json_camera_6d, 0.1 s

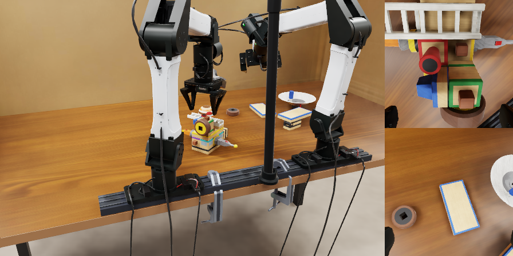R 250 -223 1279, 12 34 93, 99 -8 -10, 95. L 33 -60 1061, 1 92 38, 82 21 -53, 82. Camera 517, -1 -92 -40
{"right": {"position": [0.250, -0.223, 1.279], "rotation": [-0.038, -0.937, 0.348, 0.993, -0.075, -0.095], "gripper": 0.095}, "left": {"position": [0.033, -0.060, 1.061], "rotation": [0.568, -0.320, 0.758, 0.823, 0.207, -0.529], "gripper": 0.082}}

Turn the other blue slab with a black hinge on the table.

{"right": {"position": [0.265, -0.212, 1.294], "rotation": [0.054, -0.888, 0.457, 0.994, 0.003, -0.112], "gripper": 0.096}, "left": {"position": [0.033, -0.064, 1.059], "rotation": [0.569, -0.320, 0.757, 0.822, 0.210, -0.529], "gripper": 0.084}}
